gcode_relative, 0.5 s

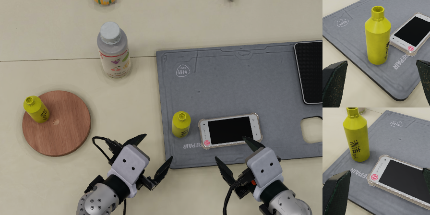R 268 -119 101, 77 54 -35, 58 -82 0, 64. L 273 30 100, 71 -61 -35, -66 -75 -1, 63. Camera 68 21 962, 32 0 -95, -1 -100 0

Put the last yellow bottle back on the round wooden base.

T1 G91 G1 X-0.6 Y1.1 Z0.1 A0.3 B-0.1 C0.2 S64.2
T2 G91 G1 X-0.1 Y0.3 Z0.4 A0.0 B0.0 C-0.2 S63.3
